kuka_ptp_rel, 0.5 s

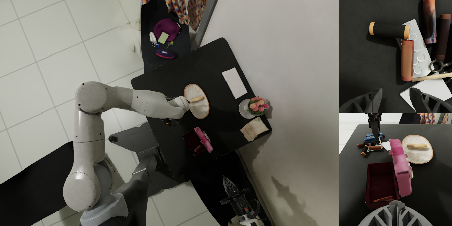R joints -52 -53 65 -80 14 16 84, 455 -98 206, 0 87 -50, 100 0 0, 0. L joints -10 -22 33 -100 35 -50 -47, 380 311 84, 1 -2 -100, -1 100 -2, 29. Camera 316 275 940, 4 6 -100, 91 -42 1

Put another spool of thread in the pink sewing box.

L: PTP_REL {A1 0.04, A2 0.57, A3 0.13, A4 1.06, A5 1.68, A6 -1.95, A7 0.92}
L: GRIP(30.3)
